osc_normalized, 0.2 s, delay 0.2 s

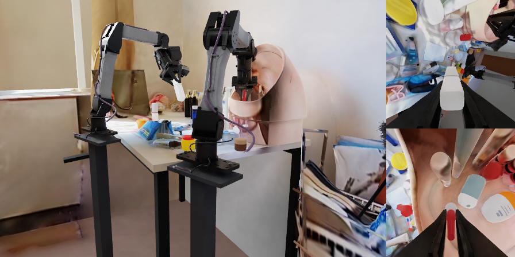R 435 -145 169, 39 24 -89, 55 -84 2, 16. L 318 147 225, -5 -67 -74, -8 -73 68, 27. Camera -655 -873 305, 71 67 -20, 69 -73 0

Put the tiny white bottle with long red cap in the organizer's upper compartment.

[-0.004, 0.002, -0.007, -0.001, 0.000, 0.004, 1.00, 0.001, 0.002, 0.001, 0.000, 0.000, 0.000, 0.68]
